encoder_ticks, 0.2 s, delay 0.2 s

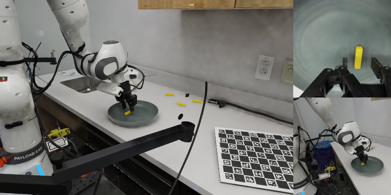R joints -14 3 16 -153 -1 170 -2, 478 20 38, 24 2 -97, -9 100 -1, 50. Camera -133 -690 484, 67 64 -38, 69 -72 0
1884,2077,2233,302,2032,3985,2031,50

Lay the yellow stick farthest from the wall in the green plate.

1854,2101,2229,472,1988,3814,2282,88
